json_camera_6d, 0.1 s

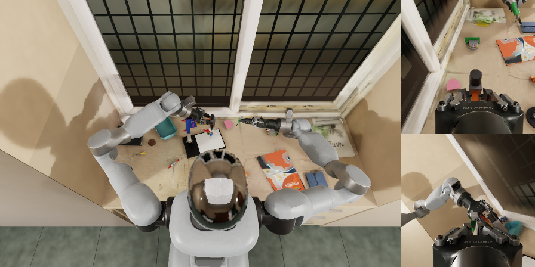R 207 -69 1153, -99 -14 10, 14 -40 91, 10. L 58 -74 1271, 69 23 68, 16 88 -45, 36. Camera 1309, -2 -50 -86
{"right": {"position": [0.207, -0.069, 1.153], "rotation": [0.084, -0.906, -0.414, 0.144, -0.400, 0.905], "gripper": 0.010}, "left": {"position": [0.058, -0.074, 1.271], "rotation": [0.704, -0.418, -0.574, 0.157, 0.880, -0.449], "gripper": 0.036}}

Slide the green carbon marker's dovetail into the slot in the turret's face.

{"right": {"position": [0.207, -0.069, 1.153], "rotation": [0.085, -0.906, -0.415, 0.144, -0.401, 0.905], "gripper": 0.000}, "left": {"position": [0.062, -0.072, 1.276], "rotation": [0.706, -0.417, -0.573, 0.155, 0.880, -0.450], "gripper": 0.036}}
